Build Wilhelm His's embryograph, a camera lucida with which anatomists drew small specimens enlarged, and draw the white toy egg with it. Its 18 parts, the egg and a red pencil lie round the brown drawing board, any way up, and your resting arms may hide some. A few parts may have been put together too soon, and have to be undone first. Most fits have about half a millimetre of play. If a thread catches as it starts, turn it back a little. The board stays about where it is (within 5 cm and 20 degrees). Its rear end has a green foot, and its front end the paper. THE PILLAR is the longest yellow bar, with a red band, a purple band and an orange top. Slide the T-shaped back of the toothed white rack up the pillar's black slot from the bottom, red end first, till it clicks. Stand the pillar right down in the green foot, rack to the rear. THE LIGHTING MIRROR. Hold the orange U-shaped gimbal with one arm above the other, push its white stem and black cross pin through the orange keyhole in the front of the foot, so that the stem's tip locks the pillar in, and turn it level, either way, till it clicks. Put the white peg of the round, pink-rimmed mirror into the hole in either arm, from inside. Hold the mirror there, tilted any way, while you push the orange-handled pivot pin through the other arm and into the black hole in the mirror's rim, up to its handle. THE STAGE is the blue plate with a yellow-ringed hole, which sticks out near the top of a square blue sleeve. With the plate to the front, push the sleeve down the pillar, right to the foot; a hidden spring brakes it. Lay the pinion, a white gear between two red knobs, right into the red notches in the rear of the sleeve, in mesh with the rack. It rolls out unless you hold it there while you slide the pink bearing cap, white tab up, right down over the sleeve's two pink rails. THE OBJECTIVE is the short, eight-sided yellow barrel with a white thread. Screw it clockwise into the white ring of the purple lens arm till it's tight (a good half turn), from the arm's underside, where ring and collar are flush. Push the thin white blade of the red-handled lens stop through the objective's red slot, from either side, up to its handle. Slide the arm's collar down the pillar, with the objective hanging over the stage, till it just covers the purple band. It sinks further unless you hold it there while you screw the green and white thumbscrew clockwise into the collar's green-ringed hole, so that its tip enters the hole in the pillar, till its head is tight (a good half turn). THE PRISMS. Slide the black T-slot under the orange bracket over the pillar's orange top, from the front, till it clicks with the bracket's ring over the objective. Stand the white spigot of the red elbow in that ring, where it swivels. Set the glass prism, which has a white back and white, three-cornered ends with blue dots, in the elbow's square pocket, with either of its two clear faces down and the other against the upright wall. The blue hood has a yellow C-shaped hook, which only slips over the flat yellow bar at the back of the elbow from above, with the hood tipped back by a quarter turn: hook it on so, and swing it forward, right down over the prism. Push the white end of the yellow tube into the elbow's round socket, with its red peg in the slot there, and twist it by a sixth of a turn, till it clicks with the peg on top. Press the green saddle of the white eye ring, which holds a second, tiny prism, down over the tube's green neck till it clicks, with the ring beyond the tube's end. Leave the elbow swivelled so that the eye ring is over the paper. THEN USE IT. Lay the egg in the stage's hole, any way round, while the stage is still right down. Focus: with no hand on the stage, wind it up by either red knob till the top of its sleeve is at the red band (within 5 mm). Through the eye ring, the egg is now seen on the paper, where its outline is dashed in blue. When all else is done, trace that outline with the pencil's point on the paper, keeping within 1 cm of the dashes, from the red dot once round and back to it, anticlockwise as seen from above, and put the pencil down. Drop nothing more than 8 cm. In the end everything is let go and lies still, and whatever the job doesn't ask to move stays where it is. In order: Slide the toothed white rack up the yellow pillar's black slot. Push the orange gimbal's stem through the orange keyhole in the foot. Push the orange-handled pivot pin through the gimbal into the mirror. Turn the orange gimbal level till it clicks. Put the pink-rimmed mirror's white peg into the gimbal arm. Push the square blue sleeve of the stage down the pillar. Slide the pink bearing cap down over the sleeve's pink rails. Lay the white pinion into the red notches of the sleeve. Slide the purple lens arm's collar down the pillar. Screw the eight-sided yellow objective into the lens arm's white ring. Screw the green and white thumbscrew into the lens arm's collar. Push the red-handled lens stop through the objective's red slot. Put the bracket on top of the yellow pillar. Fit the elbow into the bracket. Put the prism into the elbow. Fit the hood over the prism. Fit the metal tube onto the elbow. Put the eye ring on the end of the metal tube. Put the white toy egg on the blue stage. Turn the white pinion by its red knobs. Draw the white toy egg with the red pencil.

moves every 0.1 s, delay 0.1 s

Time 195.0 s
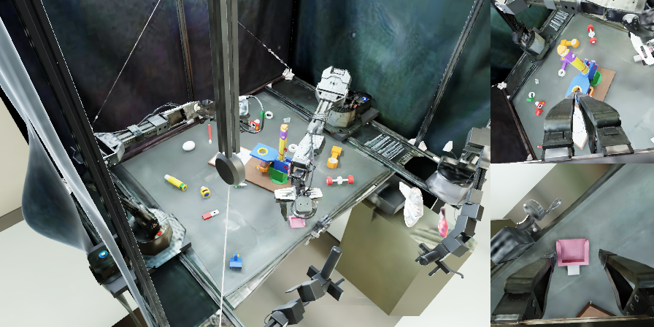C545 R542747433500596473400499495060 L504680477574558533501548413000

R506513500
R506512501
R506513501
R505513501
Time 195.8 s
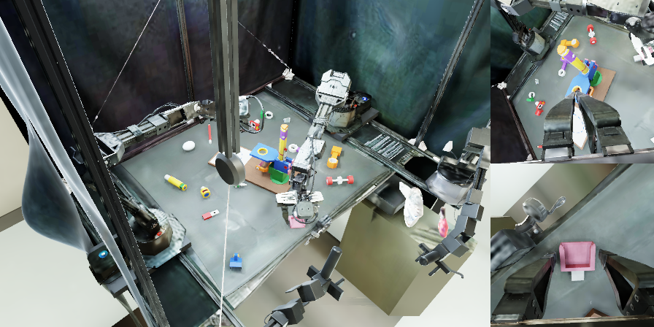C545 R543751433501597475400500494060 L504680477574558533501548413000

hold
R499500500500500500460
R499501501500500499460
R500500500500500499460
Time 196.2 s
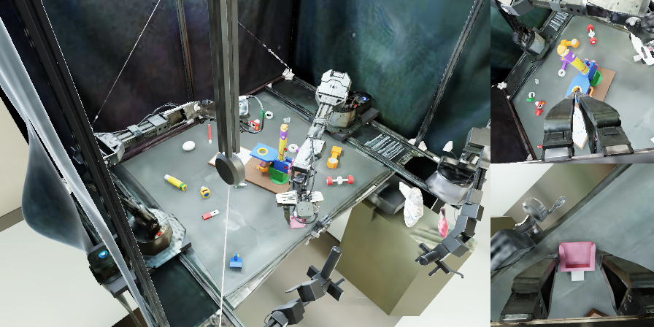C545 R543751433501597475400500494049 L504680477574558533501548413000

R499500500500500500460
R499500500500500500460
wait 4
R501487502
R501475504502500499490
R500461506501503499490
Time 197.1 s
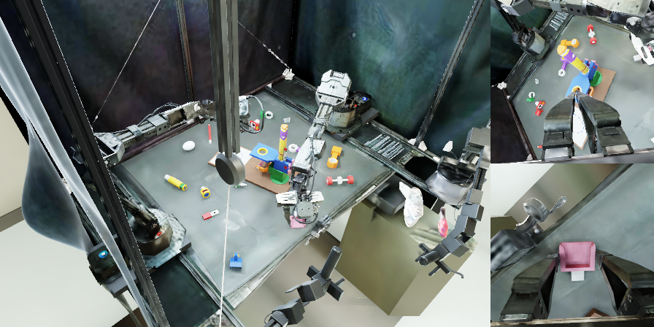C545 R544750433502597476400501494049 L504680477574558533501548413000

R497450506499505499490
R494448506497506499490
R494450511497509498490
R495451516497512497490
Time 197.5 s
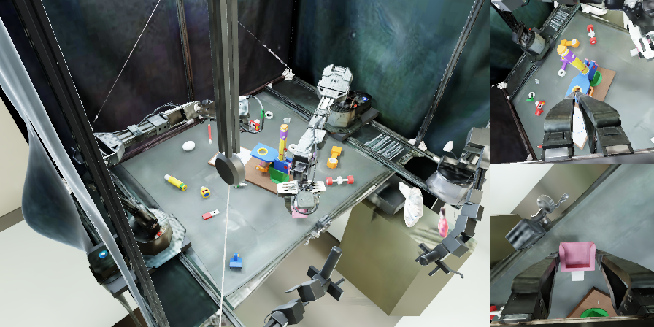C545 R544738436504597478400504499049 L504680477574558533501548413000

R497452518497514497490
R500456522498513496490
R502459524498513495490
R503460525498513495490
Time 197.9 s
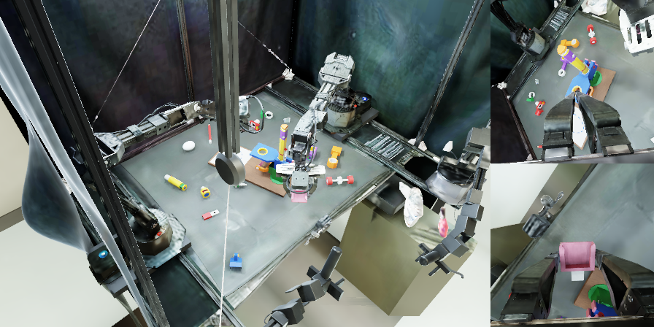C545 R543724441504597474401508515049 L504680477574558533501548413000

R503461526498514495490
R504462527498514494490
R503464526498513494490
R500464527498515495490
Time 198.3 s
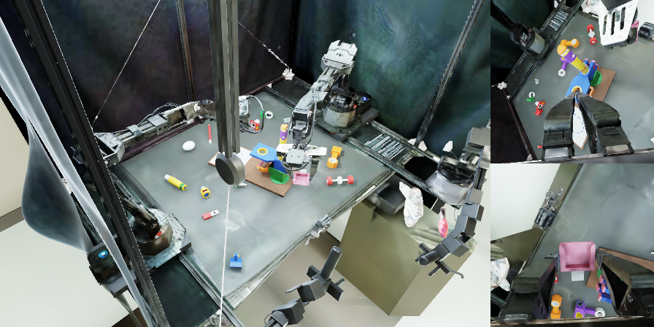C545 R544711448506596471406515530049 L504680477574558533501548413000

R499465528498516495490
R500469525498514495490
R498471526497514495490
R497470528497516495490
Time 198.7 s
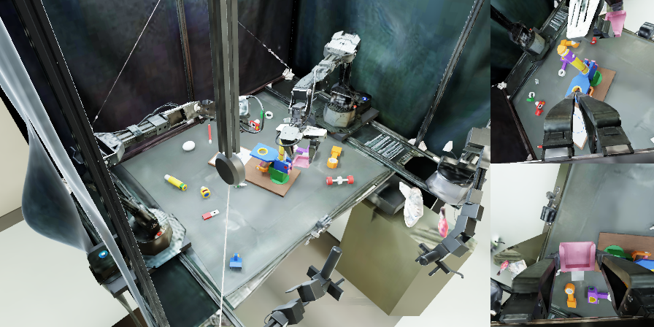C545 R544699456506594467414521546049 L504680477574558533501548413000

R497477522497513496490
R496476523497515496490 L502502495499501500500
R496475525497517495490 L503503491498503501500
R497481520497513496490 L502503491498503501500
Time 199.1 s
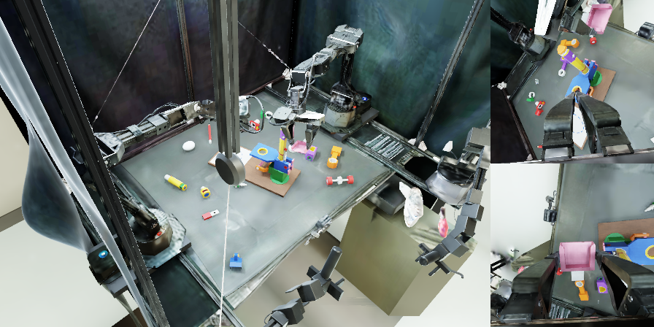C545 R542689463504593462425527560049 L504680476574558533501548412000

R495484519497512497490 L503496480497504506500
R495485519497513496490 L504487469497505511500
R494484519497513496490 L505481464497507512500
R492481522496516495490 L498477472500501515500
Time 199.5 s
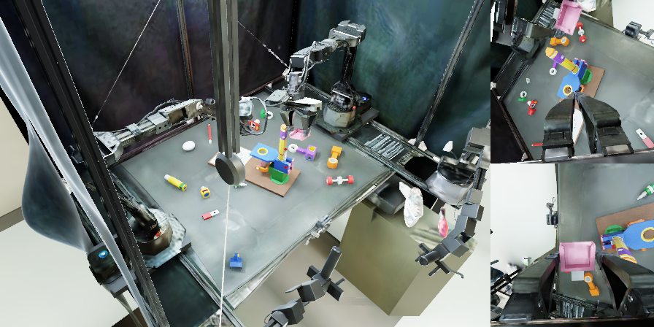C545 R540681469501591458437533570049 L505679469570566526493543410000

R490478525495518495490 L491475482502494517500
R489480526495520494490 L489476492504488517500
R488483524494520494490 L490479500505486516500
R486491519495520493490 L492484506507484514500
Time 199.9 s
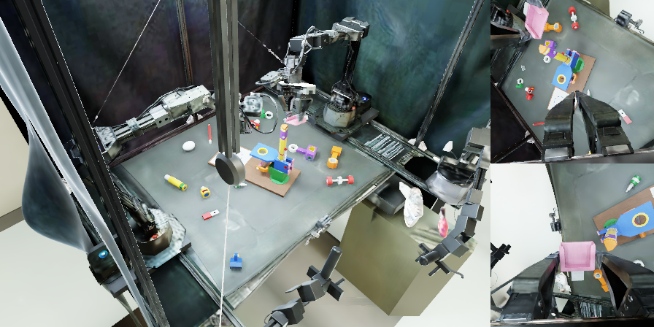C545 R537673477495587452456541580049 L502671463554578532494541409000

R483495516495520493490 L495487508508483513500
R480503512495520491490 L502492508508483512500
R478508510495520491490 L506497508509484512500
R475516507496519490490 L513505506510485513500
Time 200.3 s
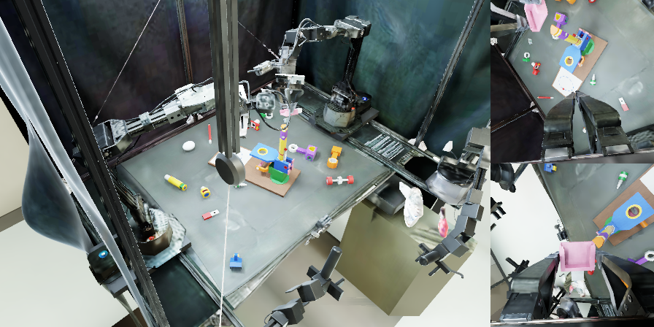C545 R530670482490584447480550584049 L501668466532582547506548412000

R474520505497519489490 L519511504511486514500
R470529503497519488490 L523516500512487515500
R468535501497518488490 L525517498514488514500
R477529502499512491490 L516509498510493509500
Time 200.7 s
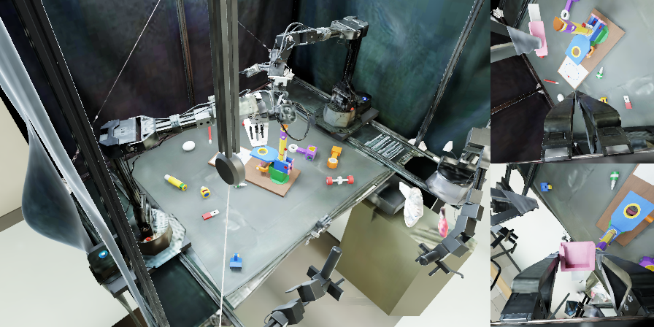C545 R521674483487583445506556583049 L508674466508580560512559420000

R480530501500511491490 L515506499511494506500
R481534499500511490490 L516504501513493504500
R480534499500511491490 L516505500513493504500
R483532501500509492490 L512506502509496503500
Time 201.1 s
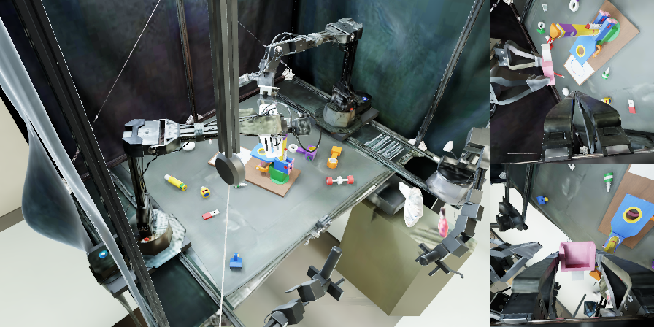C545 R514682483487583445523556579049 L514679466495572569513569429000

R487529502501507493490 L506504507507498501500
R490525501501506494490 L502503510505498500500
R492522502501505495490 L500502509505498500500
R494520502501504495490 L498503509504498500500
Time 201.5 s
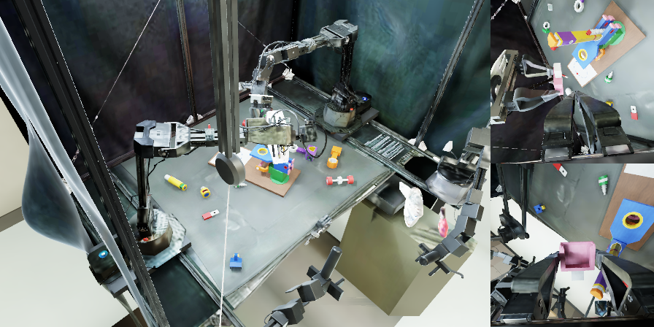C545 R510689482488583446533555577049 L517682467493568573513574433000

R495518503501504496490 L497502509503498500500
R495517503501503496490 L496503509503498501500
R495516503501503496490 L496503508503498501500
R495517502501503496490 L496503508503498501500
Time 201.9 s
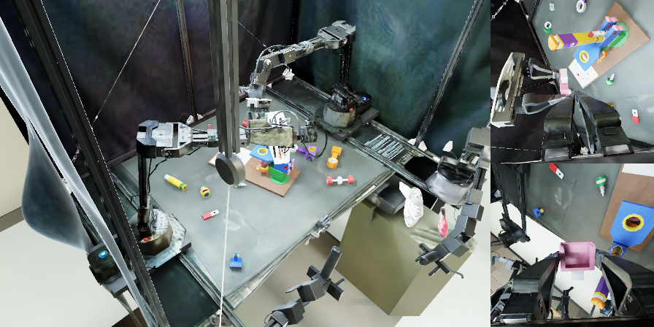C545 R508693482489583446538554575049 L518684469492566574514575435000

R496514502501503497490 L497502507503499501500
R497511502501502498490 L496500506503499501500
R498510503 L496498505
R499509503 L495498504
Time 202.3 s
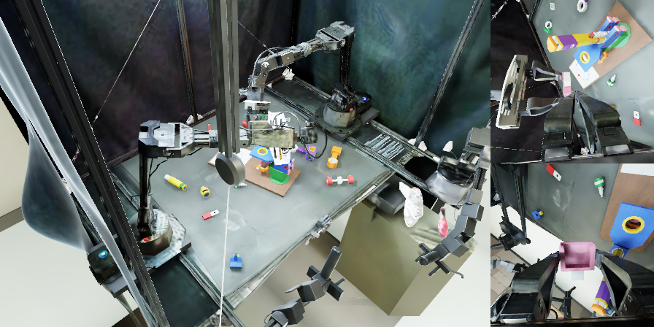C545 R507695482489584446540553575049 L518685470491566575513575436000

R499508503 L495498503
R500508503 L495498504
R499508503 L497497503
R499507503 L497496502
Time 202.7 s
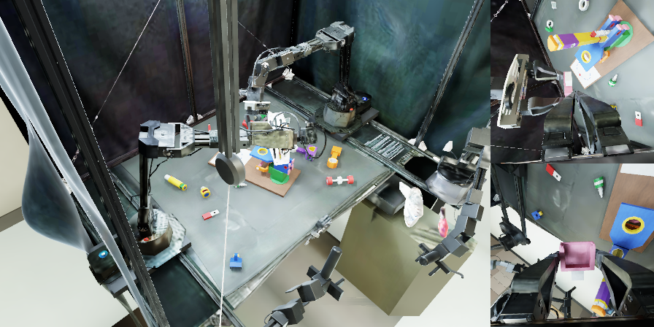C545 R507695482490584446540553575049 L518685470490565576513576437000

R500505502 L498497501
R500502501 L499498500
L499497500
L499498500
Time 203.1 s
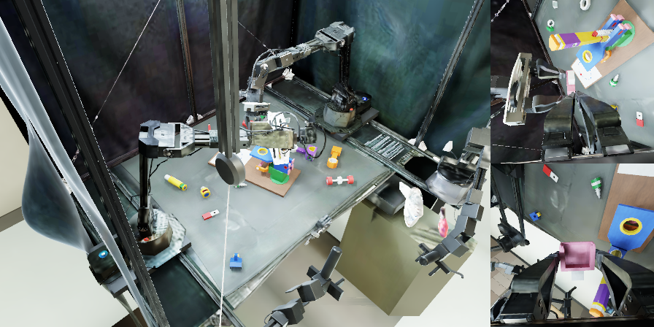C545 R507697483490584447541552575049 L517685471490564576513577437000

hold
hold
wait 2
L500500501500500500523
L501500501500500499523
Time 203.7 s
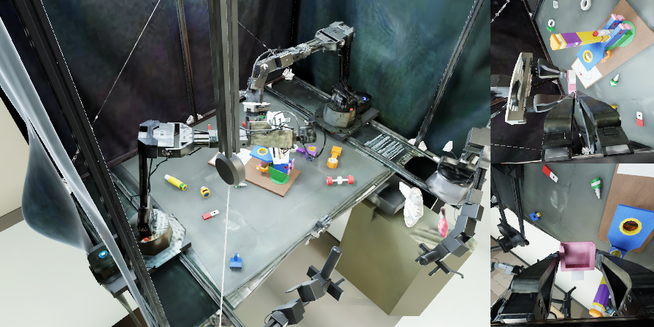C545 R507697483490584447541552575049 L517685471490564576513577437003

L499505509500500499516
L498509515501501500500
L498508514
L499508512
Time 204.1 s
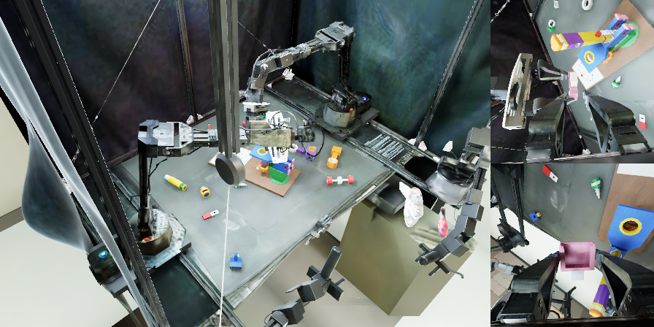C545 R507697483490584447541552575049 L516686474491564576514577438022

L500509509
L500507506
L500508506
L500508506
